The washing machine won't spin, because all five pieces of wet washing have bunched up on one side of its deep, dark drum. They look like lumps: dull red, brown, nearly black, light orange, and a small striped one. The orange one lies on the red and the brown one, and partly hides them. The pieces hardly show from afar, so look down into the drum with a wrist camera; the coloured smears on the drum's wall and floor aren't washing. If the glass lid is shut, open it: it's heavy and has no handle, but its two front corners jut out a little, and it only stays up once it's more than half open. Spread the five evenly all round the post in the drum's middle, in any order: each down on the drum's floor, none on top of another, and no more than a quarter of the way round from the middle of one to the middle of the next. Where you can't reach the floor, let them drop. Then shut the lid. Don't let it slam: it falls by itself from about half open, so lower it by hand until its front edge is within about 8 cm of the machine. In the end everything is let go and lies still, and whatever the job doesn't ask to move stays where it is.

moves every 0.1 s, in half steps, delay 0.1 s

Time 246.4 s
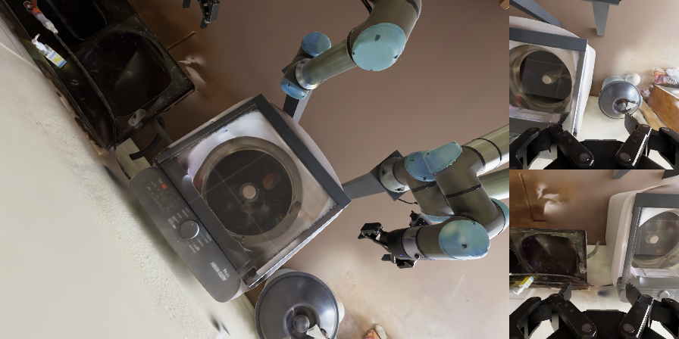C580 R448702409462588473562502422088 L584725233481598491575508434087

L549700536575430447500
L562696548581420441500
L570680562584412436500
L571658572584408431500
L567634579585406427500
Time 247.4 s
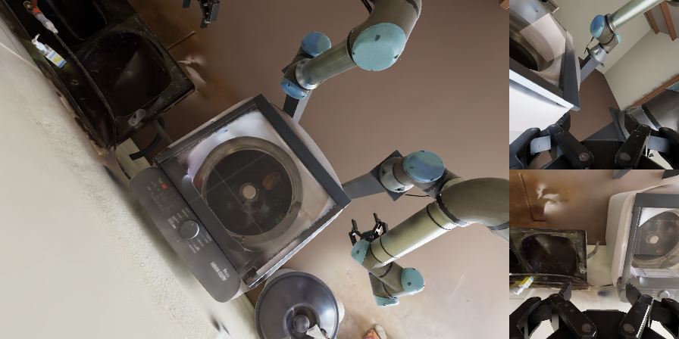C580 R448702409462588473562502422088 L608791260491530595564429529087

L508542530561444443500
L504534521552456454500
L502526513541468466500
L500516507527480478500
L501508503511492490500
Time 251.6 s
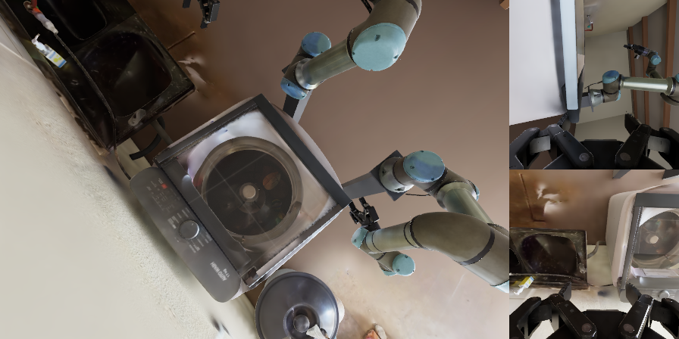C580 R448702409462588473562502422088 L601797277457498590519402506088

L500494500
L500494500
L500494500501500498500
L500494500
L500492500
L500492500
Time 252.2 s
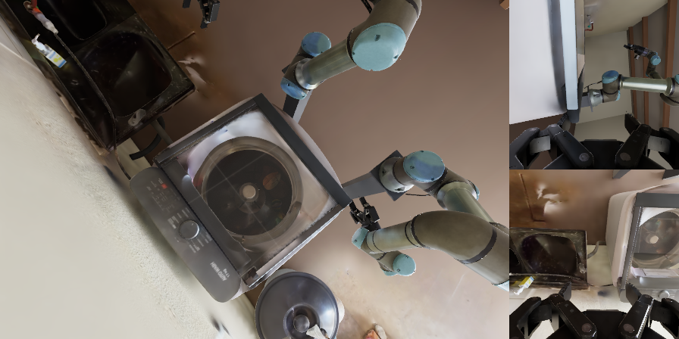C580 R448702409462588473562502422088 L601796277457498590518402506088

L500492500
L500494500503500499500
L500494500
L500494500
L500492500
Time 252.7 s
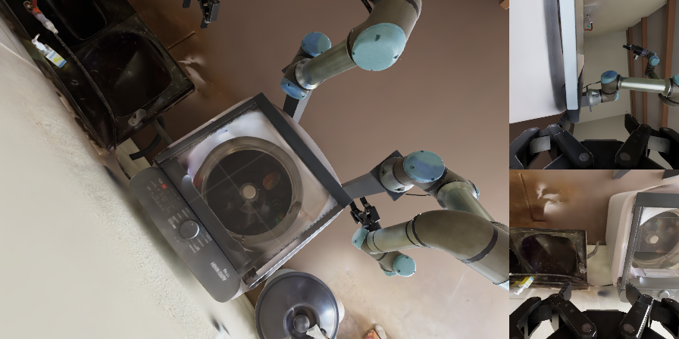C580 R448702409462588473562502422088 L601795277457497590518402505088

L500490500
L500490500501500498500
L500492500
L500492500
L500490500
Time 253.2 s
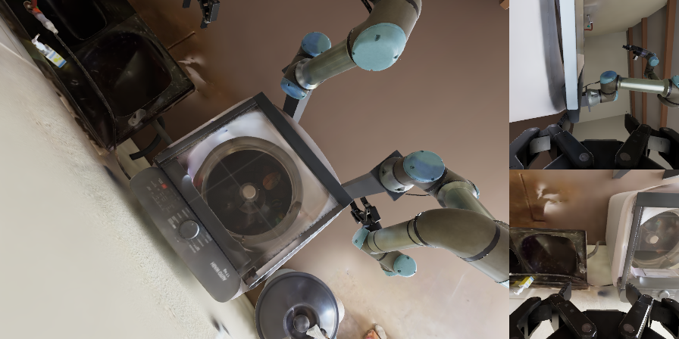C580 R448702409462588473562502422088 L601794277457497590517402505088

L500490500501500498500
L500490500
L500492500
L500490500
L500490500501500498500
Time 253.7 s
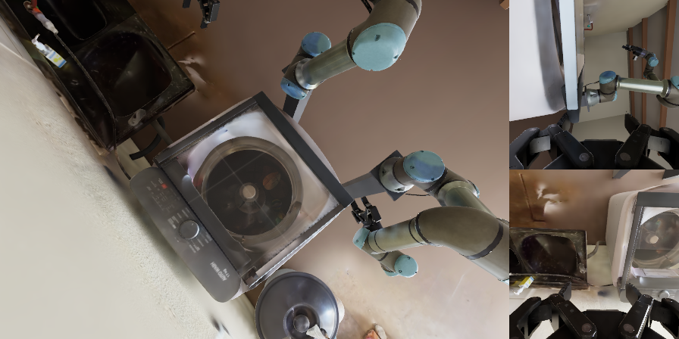C580 R448702409462588473562502422088 L601792277457497590517401504088

L500490500
L500492500
L500492500501500498500
L500490500
L500490500
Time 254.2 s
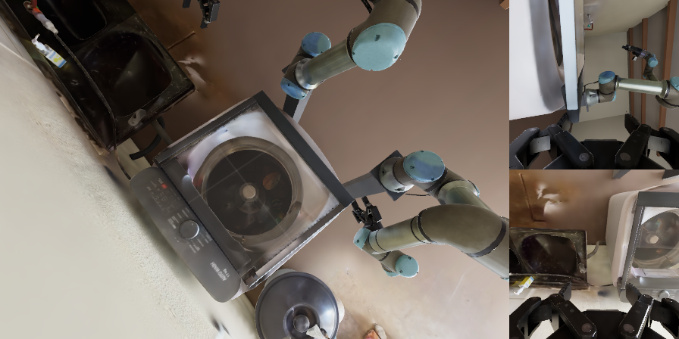C580 R448702409462588473562502422088 L601790277458497590515401503088

L500490500501498498500
L500492500
L500490500
L500492500503500499500
L500490500
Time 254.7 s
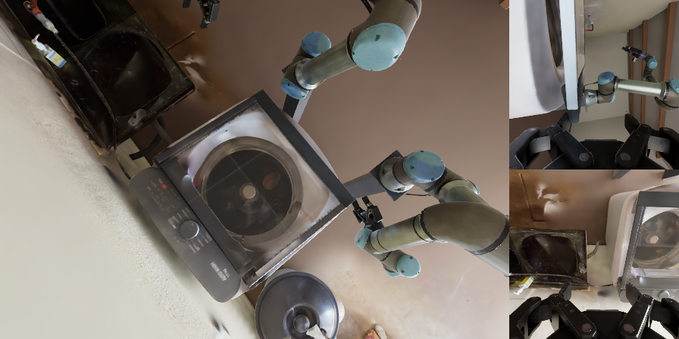C580 R448702409462588473562502422088 L601789278457496590514401503088

L500492500
L500492500
L500490500501500498500
L500490500
L500490500
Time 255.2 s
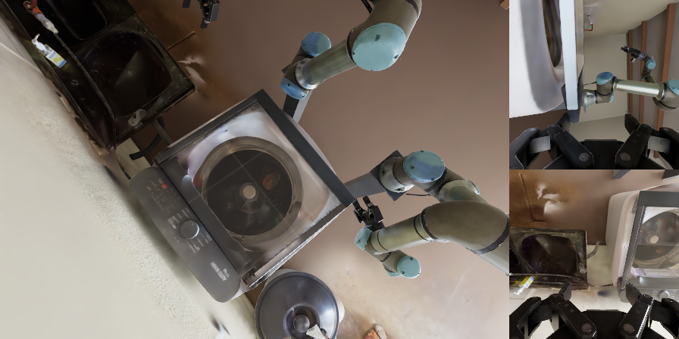C580 R448702409462588473562502422088 L602787278457496590514401502088

L500492500
L500492500501500498500
L500492500
L500490500
L500492500
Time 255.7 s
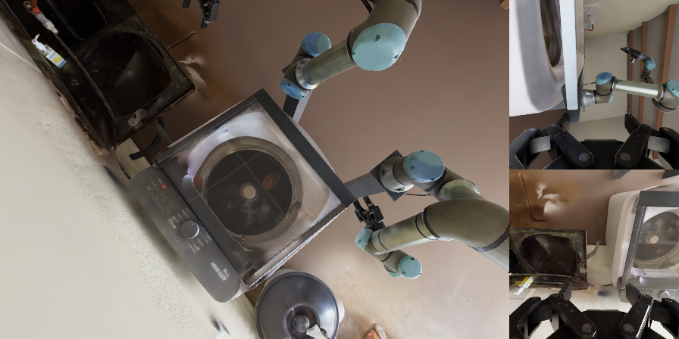C580 R448702409462588473562502422088 L602786278457496590513401501088

L500496500
hold
hold
R498514503498500496500
R496552511496496484500
R495608520491492467500
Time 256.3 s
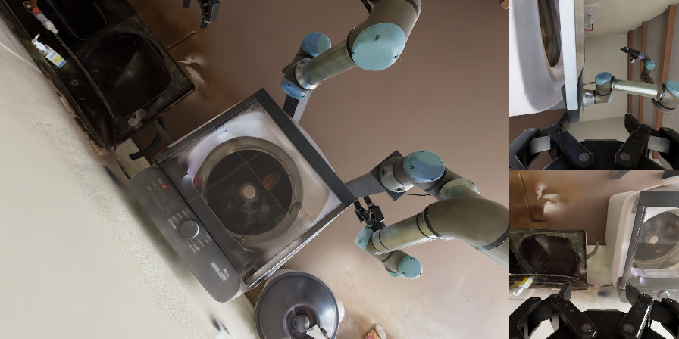C580 R448704409463589472562501422088 L602785278457496590513401501088

R503664527484486451500
R518702525477480440500
R542722520470476429500
R572726508462472422500
R601714494454470420500
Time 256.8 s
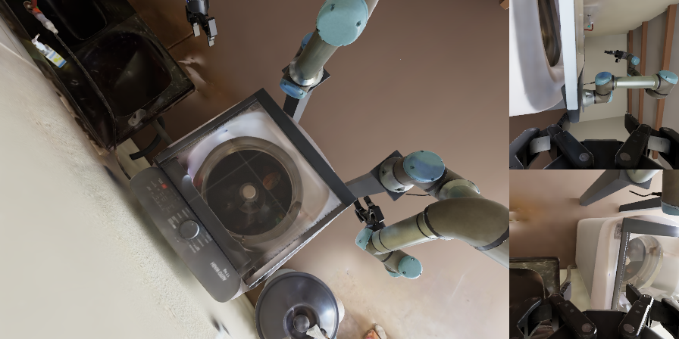C580 R452744414509589455564460434088 L602785278457496590513401501088

R623690480446468422500
R637656472442470424500
R640618466439474430500
R631580466440478437500
R615550470442484445500
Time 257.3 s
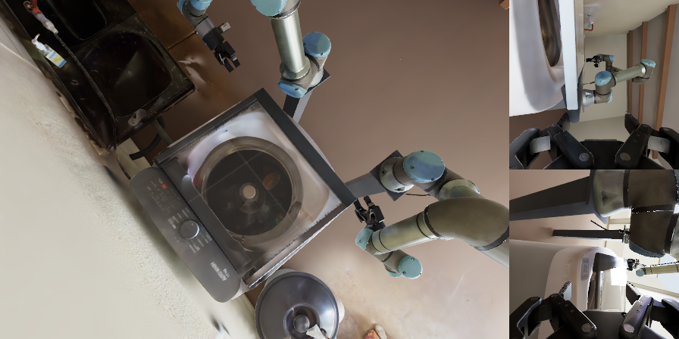C580 R481781409564540434534409477088 L602785278457496590513401501088

R593526476448488453500
R568512482460494465500
R541504489475496479500
R518502497489498491500
R504500500
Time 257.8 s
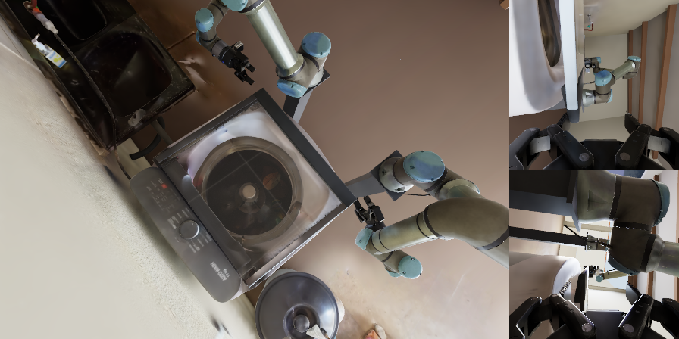C580 R498787404574498433506401510088 L602785278457496590513401501088

hold
hold
hold
R510502492
R519502483
R525502477
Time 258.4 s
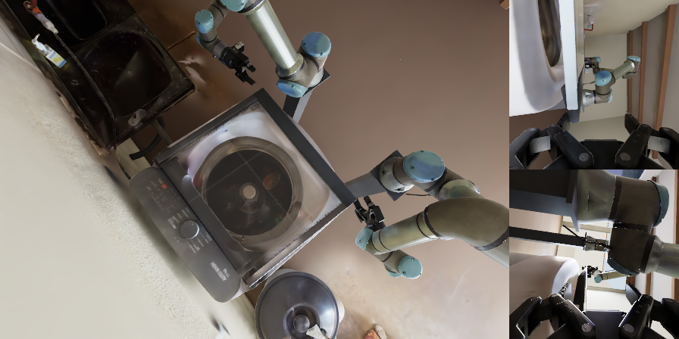C580 R500787403575496434505401511088 L602785278457496590513401501088

R523500476
R525502477
R524502479
R521502480
R522500478
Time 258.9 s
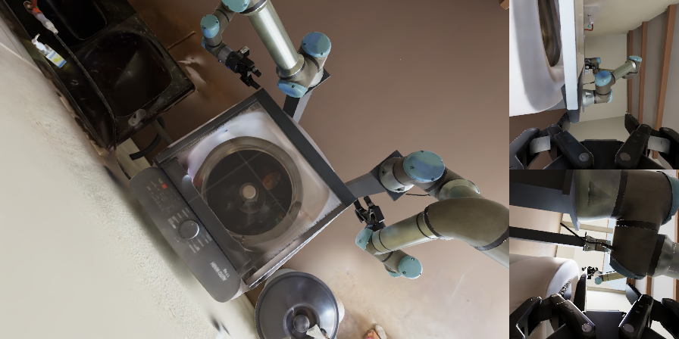C580 R505787398575496434505401511088 L602785278457496590513401501088

R523500476
R525502477
R525502477
R522502478
R514498488
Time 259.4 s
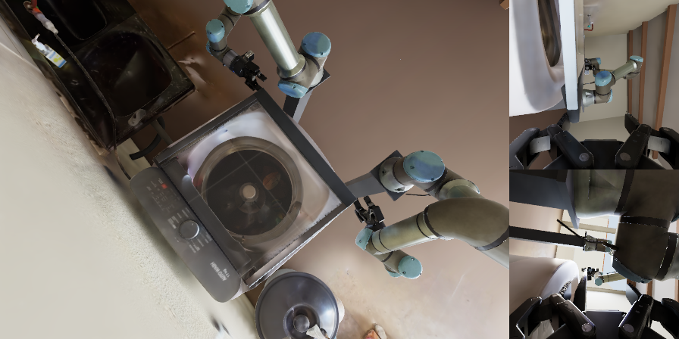C580 R511788393575496434505401511088 L602785278457496590513401501088

R505494496499500502500
R502494501
R500494500
R500496500
R500494500
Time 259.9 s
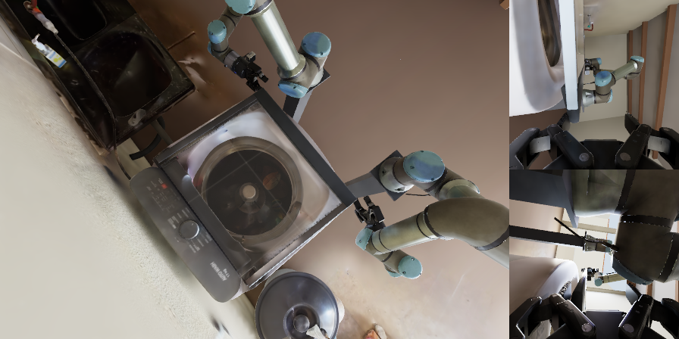C580 R512787392575496434506401512088 L602785278457496590513401501088

R500496500
R500494500
R500494500
R500494500503500499500
R500494500
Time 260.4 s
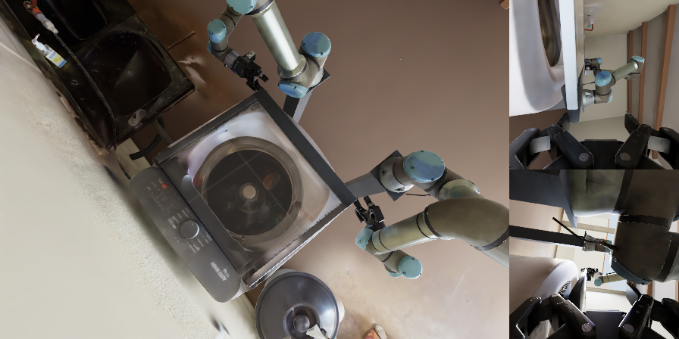C580 R512786392575497434506401511088 L602785278457496590513401501088

R500492500
R502492501
R502490501
R500500500
R500500500
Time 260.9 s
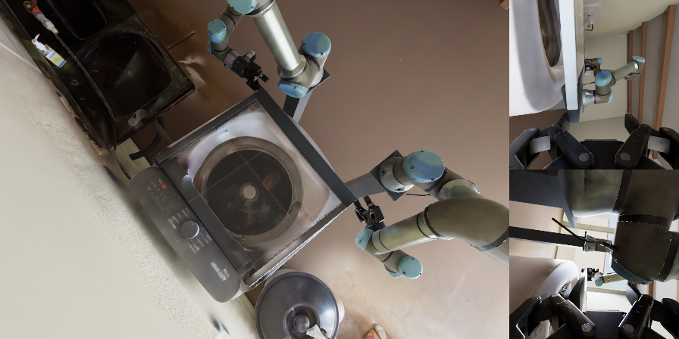C580 R512786392575497434506401510088 L602785278457496590513401501088

R498512499
R497506501
R498508499
hold
hold
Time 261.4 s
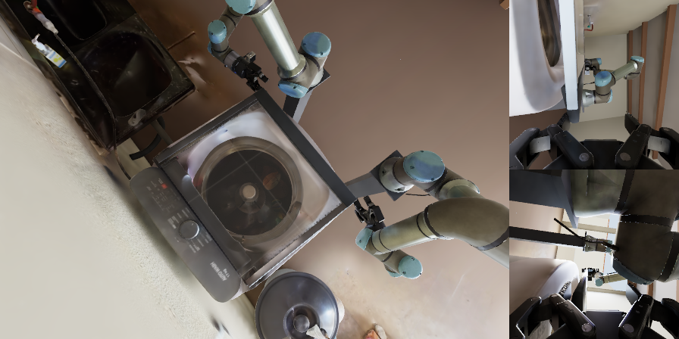C580 R512787392575497434505401511088 L602785278457496590513401501088

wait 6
R500498500
hold
R500496500
hold
R500496500
hold
R502496501
hold
R502496501
hold
R500496500
R500496500
R500496500501500498500
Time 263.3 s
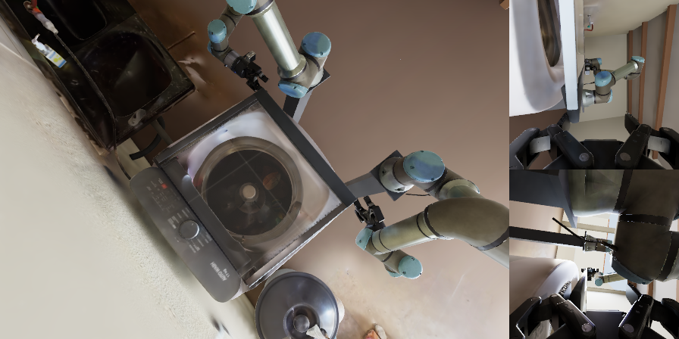C580 R512786392575497434505401511088 L602785278457496590513401501088

R502496501
R502496501
R502496501
R502494501
R502494501
R502492501
R502492501
R502490501501500498500
R500490500
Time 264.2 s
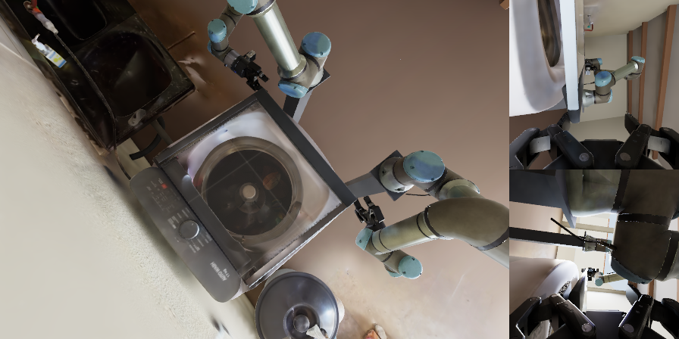C580 R512786392575497434505401510088 L602785278457496590513401501088

R500490500
R502490501
R502490501
R502490501 L504502498
R500490500499500497500 L506506494
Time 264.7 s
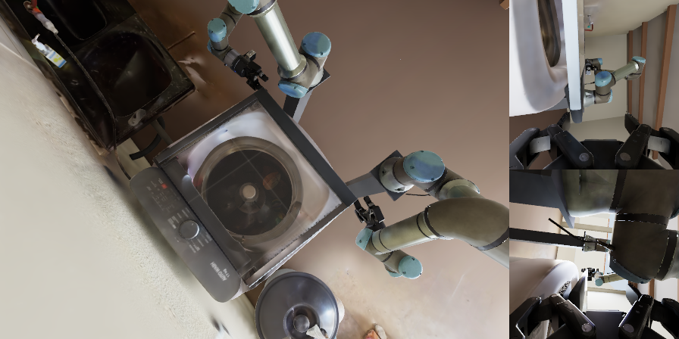C580 R512785392575497434505401509088 L602785278457496590513401501088

R500490500 L510506487
R500490500 L512504484
R502492501 L511500485
R502492501 L512500488
R502492501 L511502490
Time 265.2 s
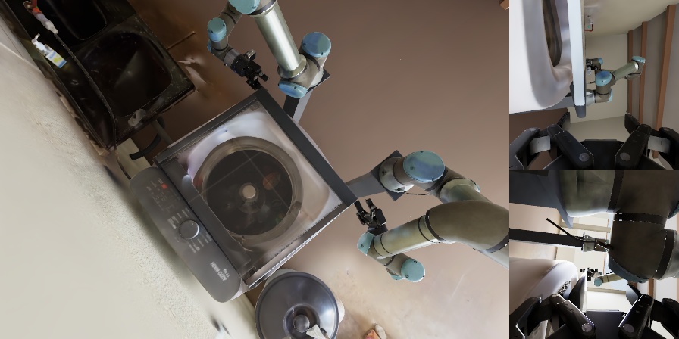C580 R512784392575497434504400509088 L604786275457496590513401502088

R500492500 L512502488
R500492500501500498500 L509502489
R500492500 L509500489
R500494500 L508500491
R502494501 L508500491
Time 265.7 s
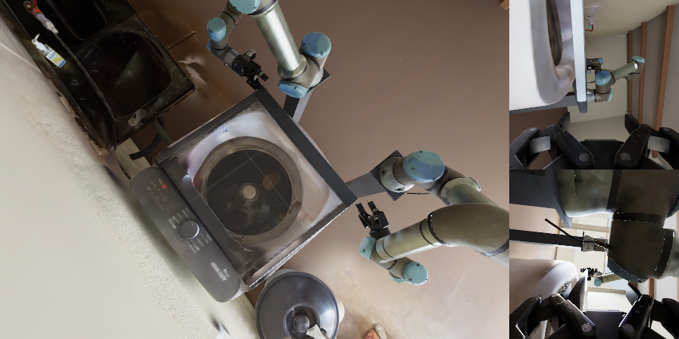C580 R512783392575497434503400508088 L606786272457496590513401502088

R502494501 L507502492
R502492501 L507502492
R502492501 L506502494
R502494501 L505500496
R500494500 L505500496
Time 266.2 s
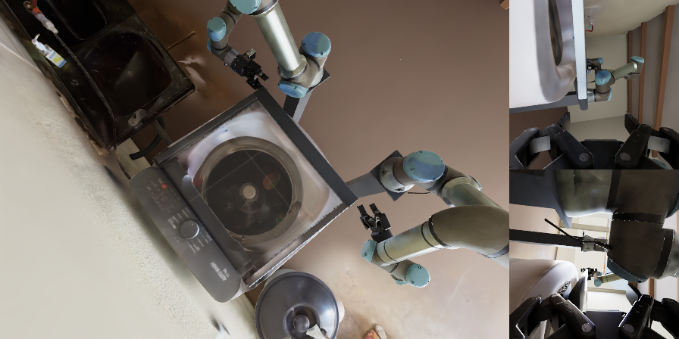C580 R512783392575497434504400508088 L607786270457496590513401502088

R500494500 L505500496
R500494500 L505500496
R502494501 L505502496
R502494501 L505502496
R502494501 L503502495
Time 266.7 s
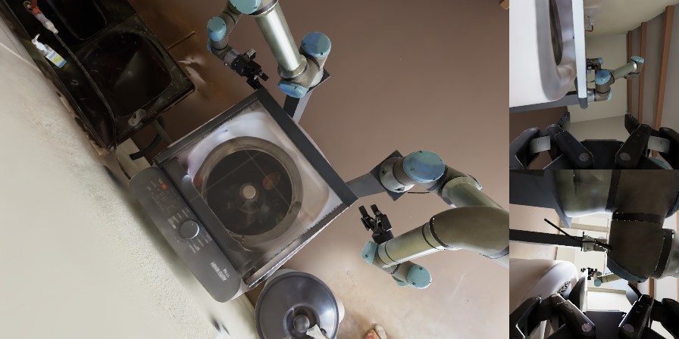C580 R512783392575497434504400508088 L608786269457496590513401502088

R500494500 L504500498
R500494500 L505500496
R500494500 L505500496
R500494500 L503500495
R500494500 L502502497
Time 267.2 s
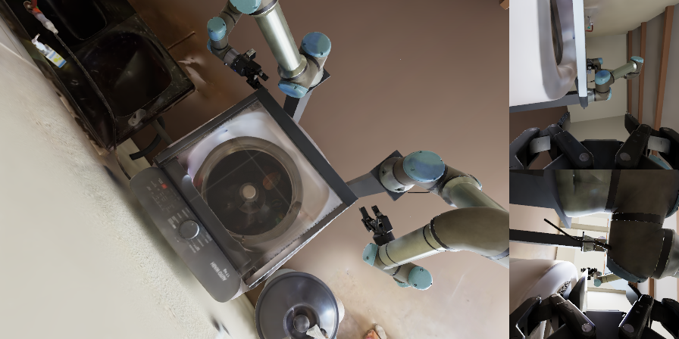C580 R512783392575497434503400508088 L609786268457496590513401502088

R500494500 L504502498
R500494500
R500494500
R500494500
R500494500
R500494500
R500494500
R500494500
R500494500
R500494500
R500494500
R500494500
R500494500
R500494500
R500494500
R500492500
R500492500501500498500
R500490500
R500490500
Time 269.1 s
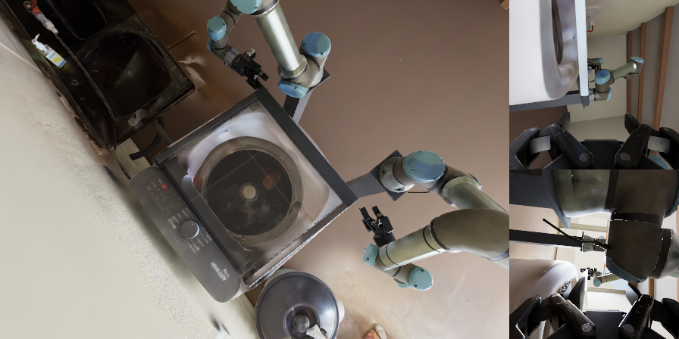C580 R512782392575497434503400508088 L609786268457496590513401501088

R502488501
R502488501499500497500
R500486500
R500486500500500496500
R502484501
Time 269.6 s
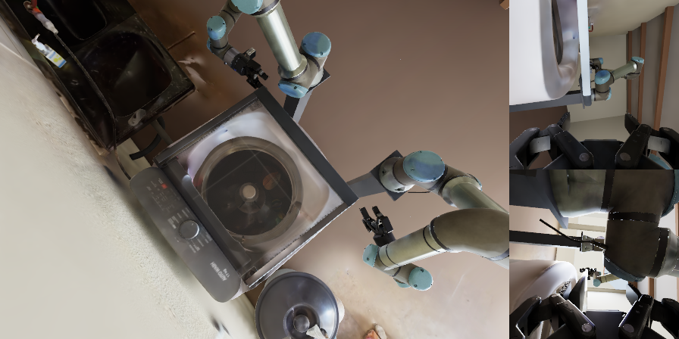C580 R512781392575497434502400507088 L609786268457496590513401501088

R502484501
R502482501501500498500
R500482500
R500482500502500497500
R500480500
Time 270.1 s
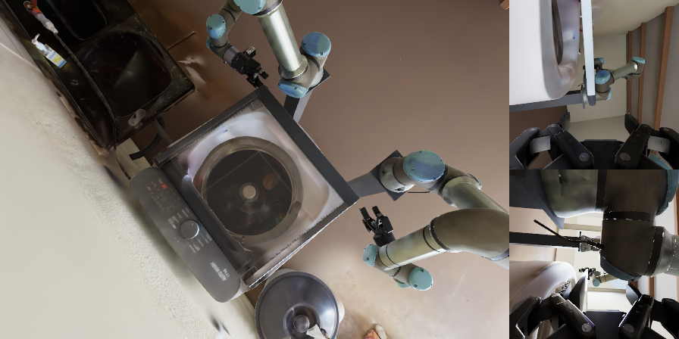C580 R512779393575497434501400506088 L609786268457496590513401501088

R500478500500500496500
R500478500500500496500
R501478498503500495500
R501476498
R501476498502500497500
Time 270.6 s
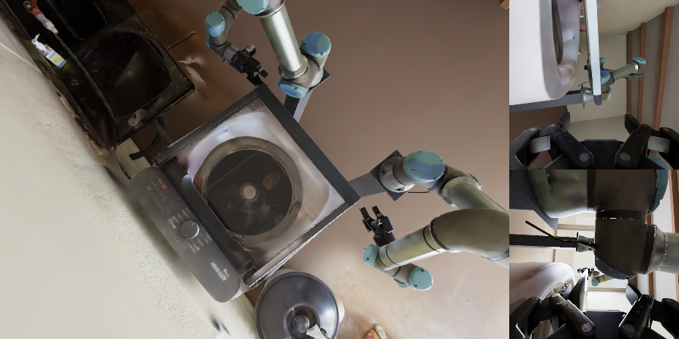C580 R512775392575496434499400504088 L609786268457496590513401501088

R500474500500502496500
R501474498
R501472498501500494500
R501472498
R501470498503500495500
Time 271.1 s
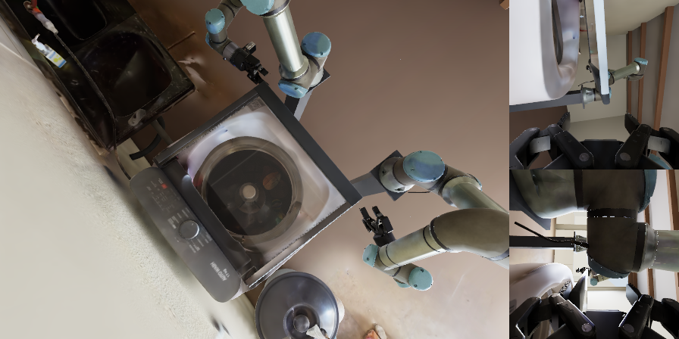C580 R512771392574496433496400503088 L609786268457496590513401501088

R501470498503500495500
R499470497503500495500
R499470497501500494500
R499472497
R499472497501502494500
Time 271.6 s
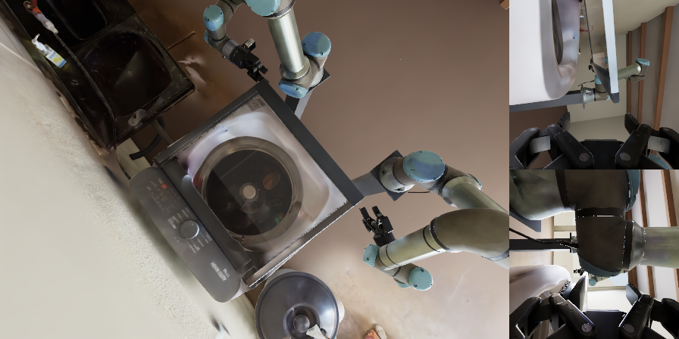C580 R511766392574495433493400500088 L609786268457496590513401501088

R499472497
R499470497503500495500
R499470497
R499470497503500495500
R499472497501500494500
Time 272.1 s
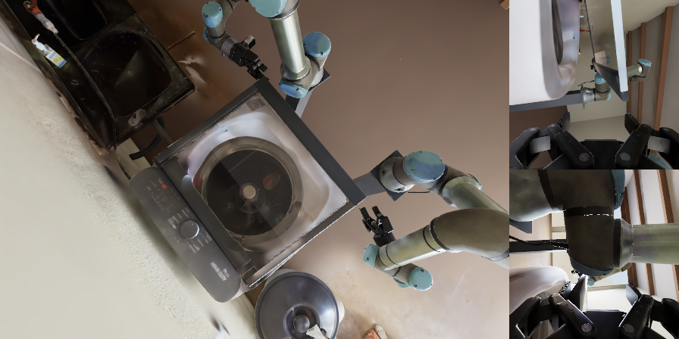C580 R511761392574495433491400498088 L609786268457496590513401501088

R498472496501500494500
R498472496503500495500
R498470496
R498470496503502495500
R498472496
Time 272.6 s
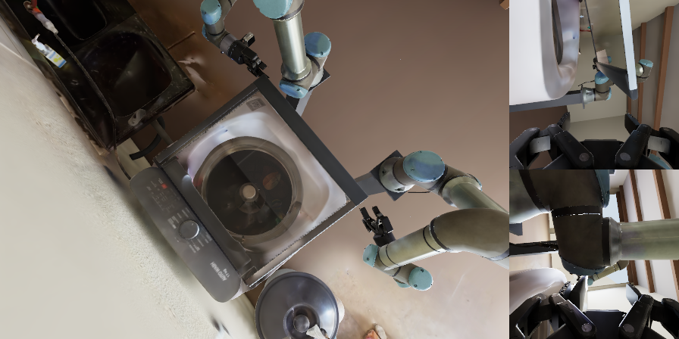C580 R510755391574494433488401495088 L609786268457496590513401501088

R500500500500500500500
R500500500
R501504503
R499498502
R501510503
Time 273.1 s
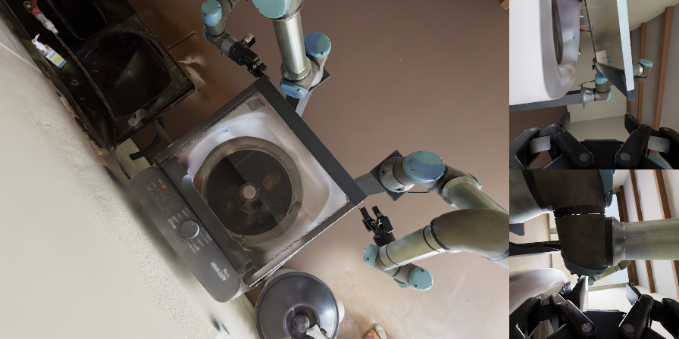C580 R511758391574494433488401495088 L609786268457496590513401501088

R501506503
R502506501
hold
hold
hold
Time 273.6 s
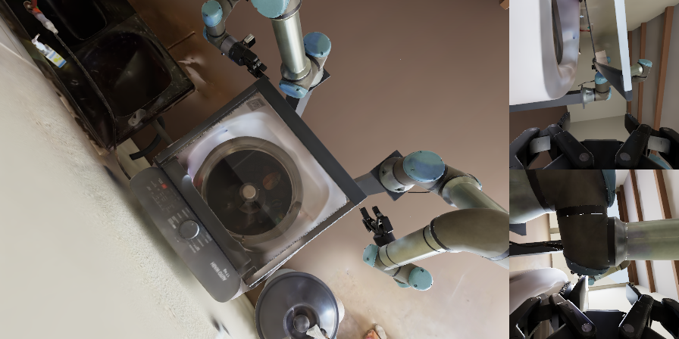C580 R511759391574494433488401495088 L609786268457496590513401501088

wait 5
R500498500
R500496500
R500494500
R500494500
R500492500
R498492499
R498490499501500498500
R498490499
R498488499
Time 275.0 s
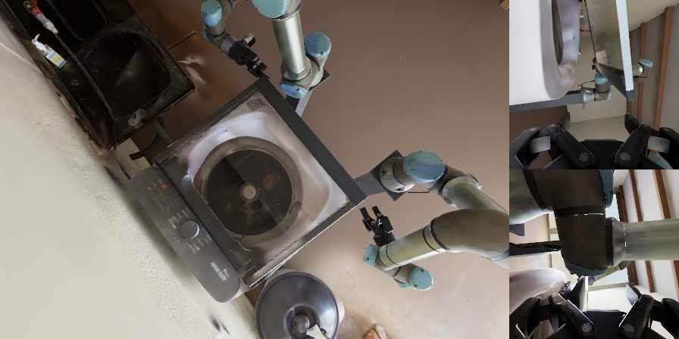C580 R511758391574494433487401495088 L609786268457496590513401501088

R498488499501500498500
R498486499
R497486498502500497500
R497484498
R497484498504500498500
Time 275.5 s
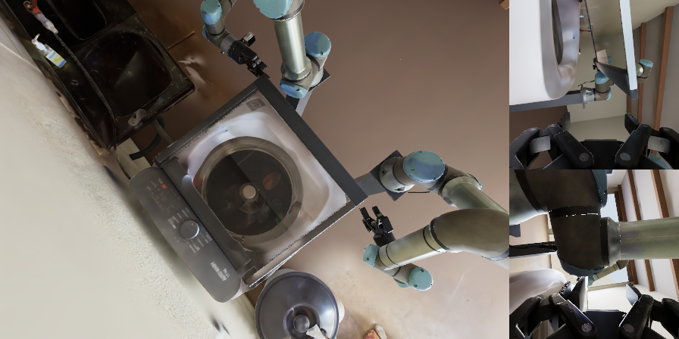C580 R511756391574493433486401494088 L609786268457496590513401501088

R498484496
R498484496504500498500
R497482498
R495480497502500497500
R495480497502500497500
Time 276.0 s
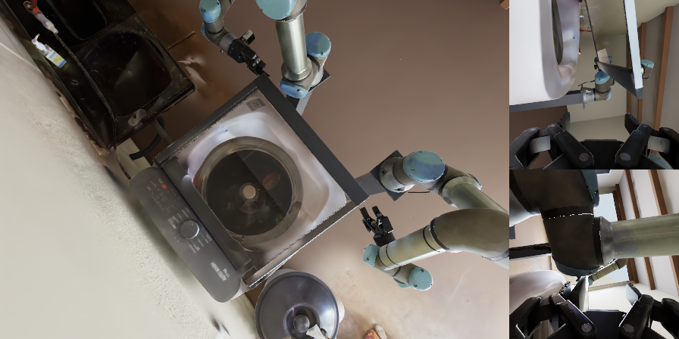C580 R510752391574493433484402492088 L609786268457496590513401501088

R496480495
R496478495502502497500
R496478495502502497500
R496478495503500495500
R496478495
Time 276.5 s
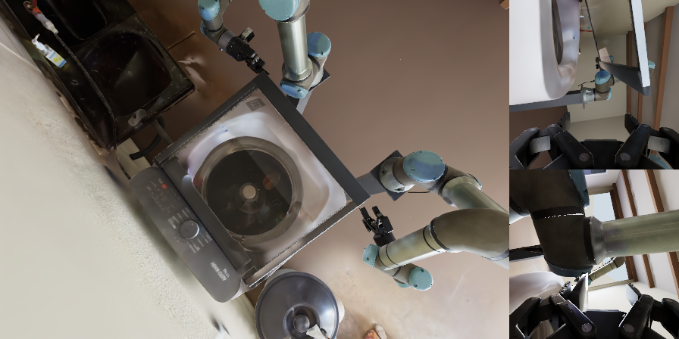C580 R509749390574493433482402491088 L609786268457496590513401501088

R496478495504500498500
R494478494504502498500
R494478494503502495500
R493478496
R494478494502500497500
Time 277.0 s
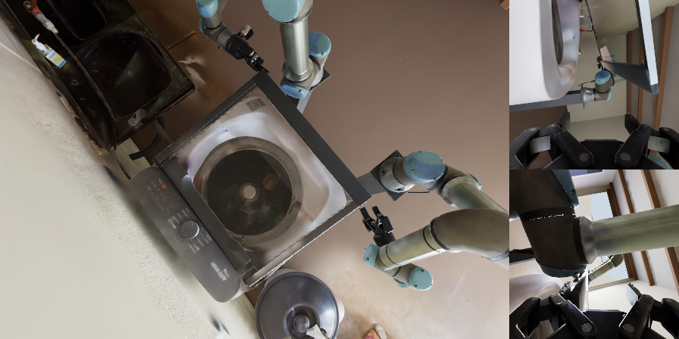C580 R509745390573492433479403489088 L609786268457496590513401501088

R494478494
R494478494504500498500
R494478494504502498500
R494478494505502496500
R494478494
